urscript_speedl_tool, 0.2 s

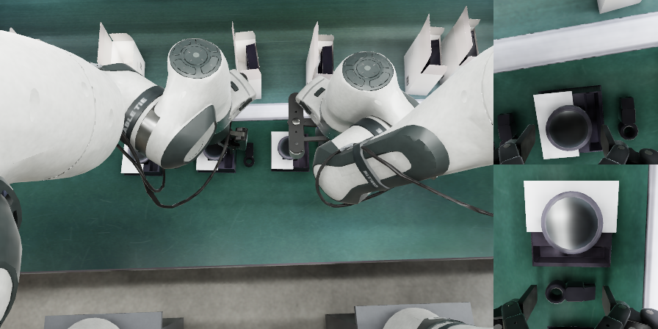R 171 836 286, 1 100 0, 2 0 100, 76. L -71 807 288, -1 100 0, 99 1 -14, 76. Camera 852, 0 96 29, 100 0 0

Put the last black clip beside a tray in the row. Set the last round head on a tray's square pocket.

speedl(in_tool([-0.009, -0.008, -0.083, 0.00, 0.00, 0.00]), a=5) # right
rq_move(38) # right
speedl(in_tool([0.003, 0.002, -0.137, 0.00, 0.00, 0.00]), a=5) # left
rq_move(38) # left
